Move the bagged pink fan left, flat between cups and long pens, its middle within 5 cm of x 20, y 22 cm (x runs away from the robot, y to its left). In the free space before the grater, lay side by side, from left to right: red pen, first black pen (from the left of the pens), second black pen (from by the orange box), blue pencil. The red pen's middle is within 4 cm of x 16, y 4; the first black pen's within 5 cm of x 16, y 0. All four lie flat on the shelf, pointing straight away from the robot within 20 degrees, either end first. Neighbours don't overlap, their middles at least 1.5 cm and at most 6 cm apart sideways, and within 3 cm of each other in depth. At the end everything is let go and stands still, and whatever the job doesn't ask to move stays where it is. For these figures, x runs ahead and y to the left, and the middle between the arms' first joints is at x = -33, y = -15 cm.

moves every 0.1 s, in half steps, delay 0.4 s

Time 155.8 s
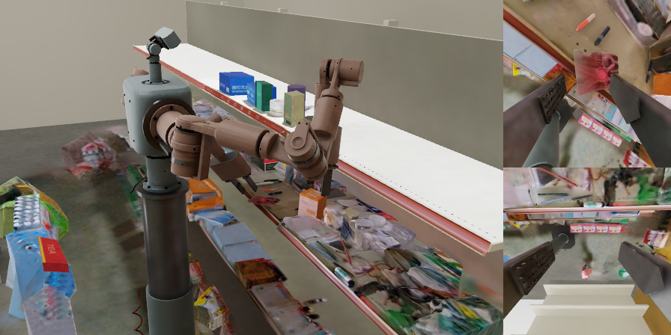C519 R544631584498600499537500407081e534595535 L497694732554581524579462451056e455640780

L497510497483466484500e503504482
L499510497483466484500e504504480
L500508496483466484500e505502478
L498506495483466483500e505502478
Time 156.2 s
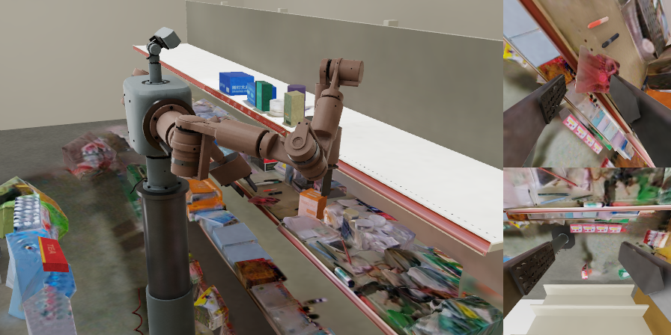C519 R544631584498600499537500407081e534595535 L497696732555579527583451474056e455640777

L498506495483468483500e504502480
L500506496483472484500e502502484
L500506496484476485500e502502486
L500504496488478487500e502502486
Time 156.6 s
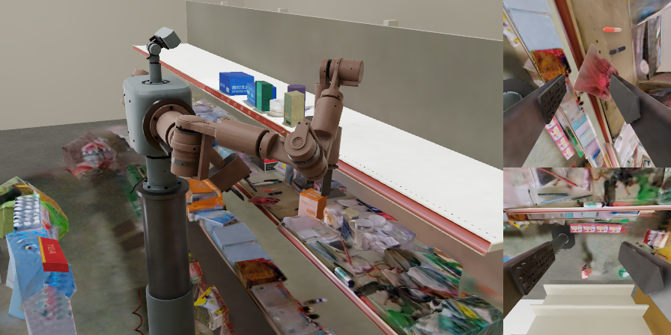C519 R544631584498600499537500407081e534595535 L496698731557576531579439504056e456641774

L501504498489482489500e501502487
L501502498492486493500e501500492
L501500498495492496500e500500494
L499500497e501500498
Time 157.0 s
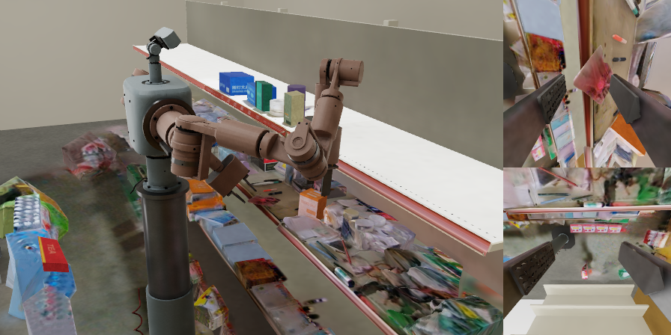C519 R544631584498600499537500407081e534595535 L496699731558574534568433528056e457641771

hold
hold
hold
hold
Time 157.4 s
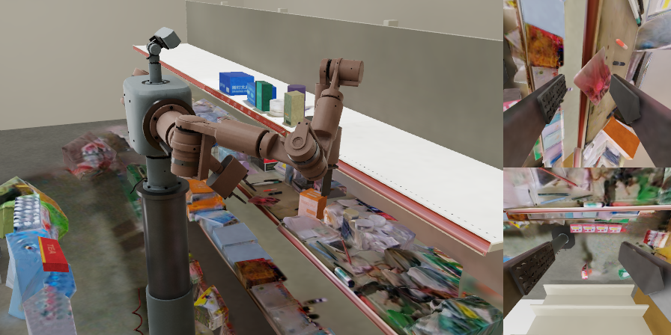C519 R544631584498600499537500407081e534595535 L496699730559572536562431537056e457641769

L509508506508500486500
L516514513515500474500
L510512508514500482500e514486471
L509510506507500494500e521470485
L515508506
L518510509
